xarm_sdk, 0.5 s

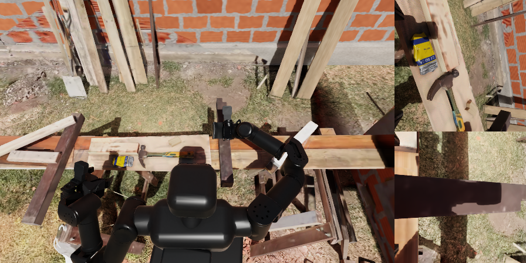R 557 -156 98, 50 1 -87, 2 -100 0, 105. L 257 442 195, 76 -28 -58, -36 -93 -3, 105. Camera -179 -38 1210, 55 3 -83, 2 -100 -2
right.set_servo_cartesian([556.7, -156.2, 97.8, 179.9, -30.0, 1.1])
right.set_gripper_position(850)
left.set_servo_cartesian([257.1, 441.5, 195.2, -177.3, -54.2, -23.4])
left.set_gripper_position(850)

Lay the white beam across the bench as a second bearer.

right.set_servo_cartesian([571.4, -262.7, 95.1, 179.5, -28.4, -9.9])
